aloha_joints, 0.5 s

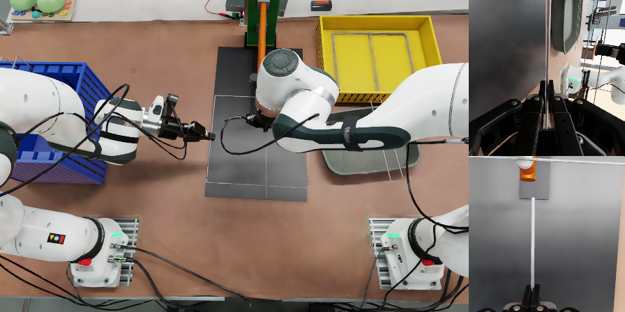R joints 33 10 24 -118 -9 129 64, 333 -42 222, 6 1 -100, -3 -100 -1, 4. L joints -8 6 -20 -150 -102 124 64, 326 139 170, -7 -91 -42, -2 -42 91, 6. Camera -48 32 1041, 33 3 -94, 0 -100 -3
[-0.145, 0.110, -0.341, -2.621, -1.773, 2.158, 1.110, 0.07, 0.578, 0.178, 0.420, -2.062, -0.157, 2.257, 1.109, 0.04]

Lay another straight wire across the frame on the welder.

[-0.145, 0.110, -0.341, -2.621, -1.773, 2.158, 1.110, 0.00, 0.598, 0.308, 0.391, -1.981, -0.240, 2.292, 1.174, 0.00]
